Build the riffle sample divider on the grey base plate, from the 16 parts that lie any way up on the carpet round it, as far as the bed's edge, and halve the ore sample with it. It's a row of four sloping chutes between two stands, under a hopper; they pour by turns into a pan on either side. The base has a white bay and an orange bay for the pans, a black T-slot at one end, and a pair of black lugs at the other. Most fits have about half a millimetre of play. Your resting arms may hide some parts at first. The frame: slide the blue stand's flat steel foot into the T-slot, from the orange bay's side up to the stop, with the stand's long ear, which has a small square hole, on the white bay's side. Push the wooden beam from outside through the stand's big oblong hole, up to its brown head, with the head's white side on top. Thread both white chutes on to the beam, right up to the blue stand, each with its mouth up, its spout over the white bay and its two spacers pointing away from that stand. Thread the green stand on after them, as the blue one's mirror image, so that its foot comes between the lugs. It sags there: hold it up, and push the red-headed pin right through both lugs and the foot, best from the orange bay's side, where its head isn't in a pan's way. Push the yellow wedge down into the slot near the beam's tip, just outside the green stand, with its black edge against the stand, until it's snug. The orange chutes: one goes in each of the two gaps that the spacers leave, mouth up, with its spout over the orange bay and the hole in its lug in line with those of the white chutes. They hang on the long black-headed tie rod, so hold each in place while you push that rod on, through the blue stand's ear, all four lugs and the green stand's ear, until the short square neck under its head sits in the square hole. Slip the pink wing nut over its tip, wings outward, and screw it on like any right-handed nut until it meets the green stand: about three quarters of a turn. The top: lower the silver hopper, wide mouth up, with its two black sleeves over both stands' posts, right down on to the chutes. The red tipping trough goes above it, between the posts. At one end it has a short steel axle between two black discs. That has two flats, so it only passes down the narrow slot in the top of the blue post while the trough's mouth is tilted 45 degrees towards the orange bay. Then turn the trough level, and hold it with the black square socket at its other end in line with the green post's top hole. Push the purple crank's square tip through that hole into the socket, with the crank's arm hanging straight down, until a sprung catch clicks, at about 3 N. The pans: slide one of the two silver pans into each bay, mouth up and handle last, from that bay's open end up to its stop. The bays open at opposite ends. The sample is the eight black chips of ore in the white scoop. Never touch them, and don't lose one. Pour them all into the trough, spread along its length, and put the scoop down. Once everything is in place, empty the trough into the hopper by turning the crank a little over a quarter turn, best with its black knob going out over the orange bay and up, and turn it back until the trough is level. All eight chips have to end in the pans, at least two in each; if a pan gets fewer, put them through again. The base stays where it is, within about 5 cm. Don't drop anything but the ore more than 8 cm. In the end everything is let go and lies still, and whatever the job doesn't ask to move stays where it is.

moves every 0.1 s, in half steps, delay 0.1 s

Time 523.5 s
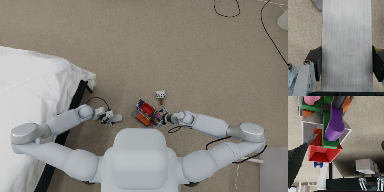C570 R514816324440578519465496407100e626708274 L447826321552586499516490402056e361704271

R410426516498474507500 L556424521499532496490
R422434514500478506500 L535452516500518497490
R436446514501482504500 L510484513
R445452511500484506500
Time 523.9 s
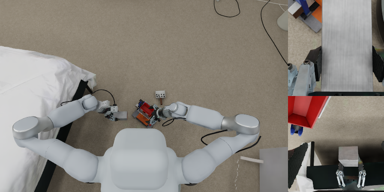C570 R498804325435576508481493402100e621707283 L454816324552585492502489401056e363702277

R466470513500490503500
R467470515501490501500
R453462509500486503500e475504532
R440450513500484506500e469504540
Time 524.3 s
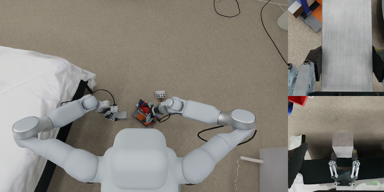C570 R489797325433574501490492401100e617707290 L454816324552585492502489401056e363702277

R464470512500490503500
R460492510500492503500
R443506507500490503500
R436506503498488504500
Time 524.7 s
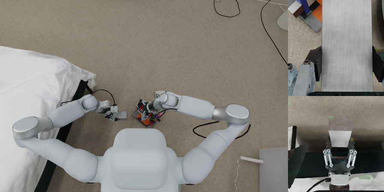C570 R479794326431572495499492400100e611708297 L454816324552585492502489401056e363702276

R459520503499494501500
R477530505
R484532501
R487528498
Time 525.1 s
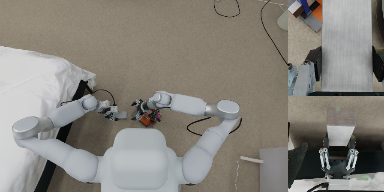C570 R472798326430572493502491400100e604712302 L454816324552585492502489401056e363702276

R490522501
R493518501
R493516501
R493516501
